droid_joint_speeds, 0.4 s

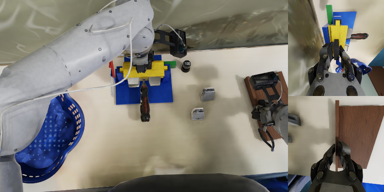R joints -9 -10 -6 -116 -5 25 44, 404 -328 29, 41 9 -91, 22 -98 0, 9. L joints -28 -86 37 -61 -16 -40 -56, 506 31 138, 3 -8 -100, -100 -5 -2, 15. Camera 189 27 908, 28 0 -96, 0 -100 0

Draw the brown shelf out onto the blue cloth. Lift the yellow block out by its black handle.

[0.00, 0.00, 0.00, 0.00, 0.00, 0.00, 0.00, 1.00, 0.00, 0.00, 0.00, 0.00, 0.00, 0.00, 0.00, 1.00]
